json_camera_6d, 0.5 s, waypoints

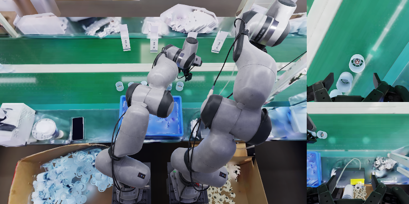R 493 -210 975, -1 46 89, 100 -1 2, 78. L 214 -187 1310, 0 46 89, 52 76 -39, 85. Camera 1220, 1 -46 -89
{"right": {"position": [0.493, -0.210, 0.975], "rotation": [-0.024, -0.887, 0.461, 1.000, -0.014, 0.024], "gripper": 0.078}, "left": {"position": [0.214, -0.187, 1.310], "rotation": [0.857, -0.458, 0.236, 0.515, 0.763, -0.390], "gripper": 0.085}}

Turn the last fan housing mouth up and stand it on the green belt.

{"right": {"position": [0.493, -0.211, 0.976], "rotation": [-0.024, -0.887, 0.461, 1.000, -0.014, 0.026], "gripper": 0.078}, "left": {"position": [0.214, -0.186, 1.311], "rotation": [0.854, -0.463, 0.236, 0.520, 0.760, -0.391], "gripper": 0.085}}
